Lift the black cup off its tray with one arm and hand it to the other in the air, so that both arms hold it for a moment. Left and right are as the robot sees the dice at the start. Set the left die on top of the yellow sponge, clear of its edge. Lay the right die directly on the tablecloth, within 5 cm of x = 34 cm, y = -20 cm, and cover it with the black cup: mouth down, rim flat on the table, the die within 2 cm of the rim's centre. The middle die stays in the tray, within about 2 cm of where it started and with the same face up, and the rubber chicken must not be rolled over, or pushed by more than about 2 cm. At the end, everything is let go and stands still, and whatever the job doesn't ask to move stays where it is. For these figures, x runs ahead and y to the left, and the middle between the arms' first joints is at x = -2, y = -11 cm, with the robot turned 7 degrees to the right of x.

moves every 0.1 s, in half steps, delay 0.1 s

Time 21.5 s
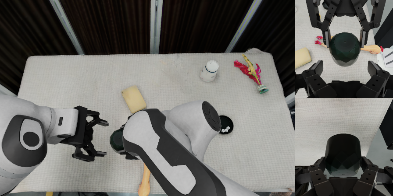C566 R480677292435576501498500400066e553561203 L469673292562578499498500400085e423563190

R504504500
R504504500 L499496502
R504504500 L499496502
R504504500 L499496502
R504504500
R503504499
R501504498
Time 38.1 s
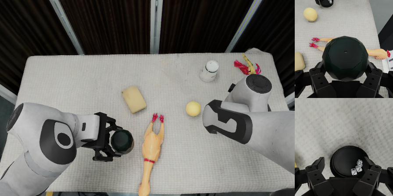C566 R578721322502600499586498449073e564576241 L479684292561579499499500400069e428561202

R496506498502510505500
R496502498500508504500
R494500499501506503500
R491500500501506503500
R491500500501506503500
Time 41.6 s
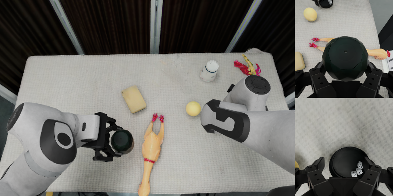C566 R576722322500600500584500445073e563577242 L479684292561579499499500400069e428560202

R499500493
R499500493
R501500494
R501500494
R501500494
R501500494
R501500494
R501500494
R501500494
R501500494
R501500494
R501500494
R500500496
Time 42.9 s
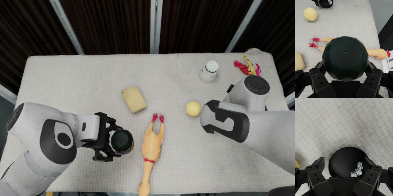C566 R576722322500600499584500445073e563577242 L479684292561579499499500400069e428560202

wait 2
R503496504
R503494504
R503494504
R503496504
R503496504
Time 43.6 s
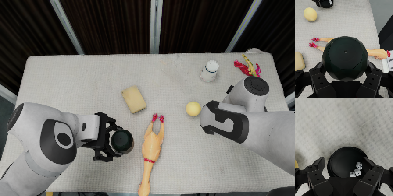C566 R576722321500600499584500445073e563577242 L479684292561579499499500400069e428560202

R503498504
R504498502
R504498502
R504498502
R505498503
R508498502
R512498502
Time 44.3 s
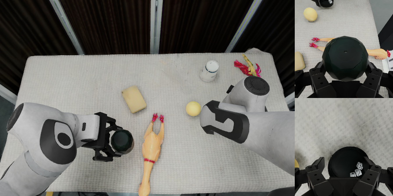C566 R576722321500600499584500445073e563577242 L479684292561579499499500400069e428560202

R518498505
R522498505
R523498508
R525498509
R524496511
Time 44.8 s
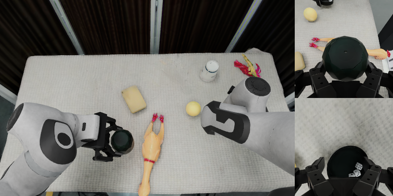C566 R577722320500600499583499445073e563577242 L479684292561579499499500400069e428560202

R521496512
R520496513
R518496512
R518496512
R518496512
R518496512
R517496514
R516496513
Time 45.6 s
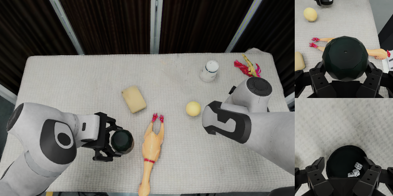C566 R578722320500600499583499444073e563577242 L479684292561579499499500400069e428560202

R510496515
R504496514
R501496514
R501496514
R501496514
R501496514
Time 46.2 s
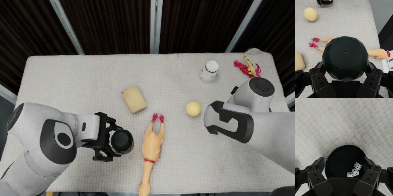C566 R580722320500600499583499444073e564577242 L479684292561579499499500400069e428560202

R501498514
R501500510
R502502505
R501504503
R499504502
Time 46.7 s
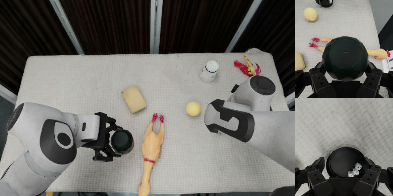C566 R580721322500600500584500445073e564577242 L479684292561579499499500400069e428560202

R499504502
R499504502
R499504502
R502504501
hold
hold
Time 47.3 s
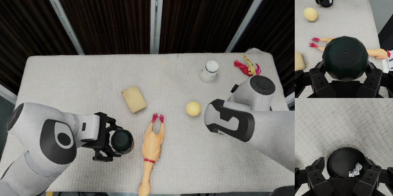C566 R580721322500600500584500445073e564577242 L479684292561579499499500400069e428560202

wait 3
R498498499
R499496497
R496492495
R494490494
R489490492
R483490489
R477490488
R478494486
R481498485
R484498484
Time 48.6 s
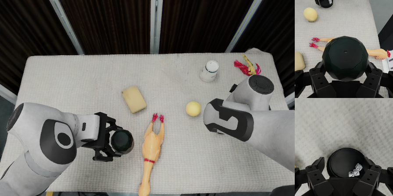C566 R578721322500600500584500446073e564577242 L479684292561579499499500400069e428560202

R486498483
R488498484
R488498484
R488498484
R488498484
R488498484
R490498485
R491498484
R493498487
R497496489
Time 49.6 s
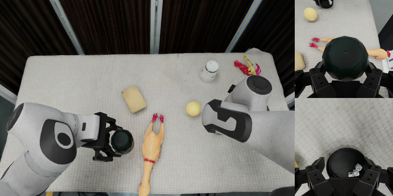C566 R577722321499600499584500446073e564577242 L479684292561579499499500400069e428560202

R499496490
R500496491
R500498491
R500498491
R500498491
R500496491
R500496491
R502496492
R503496495
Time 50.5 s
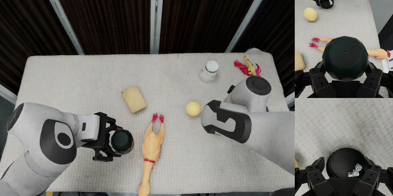C566 R576722321499600499584500446073e564576242 L479684292561579499499500400069e428560202

R503496495
R504496497
R504496497
R504496497
R504496497
R504496497
R504496497
R504496497
R504496497
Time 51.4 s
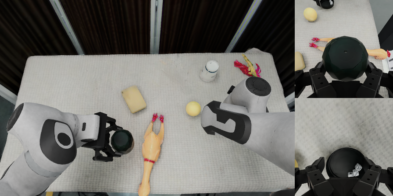C566 R576722320500600499584500445073e563576241 L479684292561579499499500400069e428560202

R504496500
R504496502
R503496504
R504496505
R503496506
R502496505
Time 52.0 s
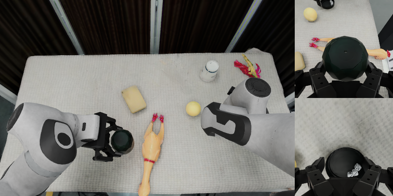C566 R576722320500600499584500445073e563576241 L479684292561579499499500400069e428560202

R502496505
R502498505
R503498506
R506500506
R511500508
R516502509
R519502511
R520502513
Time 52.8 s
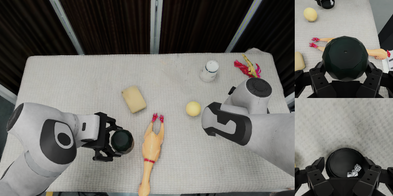C566 R577721320500600499583499445073e564576241 L479684292561579499499500400069e428560202

R524502515
R525502516
R524502518
R523502520
R519504520
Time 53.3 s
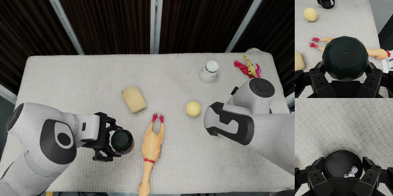C566 R580721319501600499582499443073e564576241 L479684292561579499499500400069e428560202

R516504520501494503500
R514504521501494503500
R512504520501494503500
R511504522501494503500
R509504521501494503500
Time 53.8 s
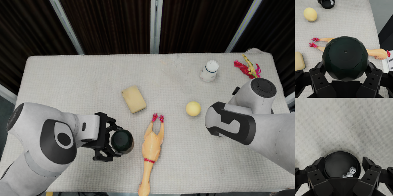C566 R581721319501600499582499443073e564576241 L479684292561579499499500400069e428560202

R509504521501494503500
R509504521501494503500
R509504521501494503500
R509504521501494503500
R508504518
R504508514
R501510507
R496510503
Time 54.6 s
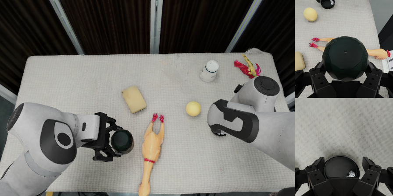C566 R582721322500600501584500445073e565576241 L479684292561579499499500400069e428560202

R495508502
R495506502
R497506501
R497504501
hold
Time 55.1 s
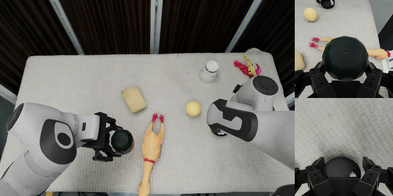C566 R582722322500600500584500446073e565577242 L479684292561579499499500400069e428560202

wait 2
R500496500
R500492500
R500478500
R499466502
R498456499
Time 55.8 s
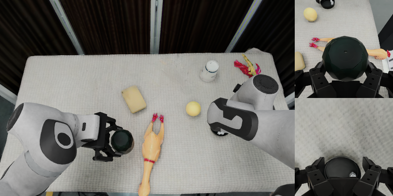C566 R582721323500600499584500446073e566577242 L479684292561579499499500400069e428560202

R497448496
R492452493
R486460492
R466476495
R450490495
